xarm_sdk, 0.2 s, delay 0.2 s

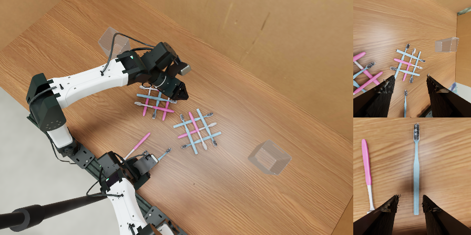R 116 -32 49, 36 -5 -93, -17 -98 -2, 36. L 411 12 191, 26 -60 -76, -12 -80 59, 55. Camera 170 -147 946, 21 15 -97, 62 -79 1
right.set_servo_cartesian([115.9, -31.7, 48.7, -178.8, -21.4, -10.4])
right.set_gripper_position(313)
left.set_servo_cartesian([410.7, 12.0, 191.4, 142.0, -16.3, 3.5])
left.set_gripper_position(486)

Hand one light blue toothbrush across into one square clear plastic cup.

right.set_servo_cartesian([118.0, -36.8, 44.4, -180.3, -22.3, -10.4])
right.set_gripper_position(316)
left.set_servo_cartesian([410.8, 11.8, 191.5, 142.0, -16.3, 3.5])
left.set_gripper_position(477)
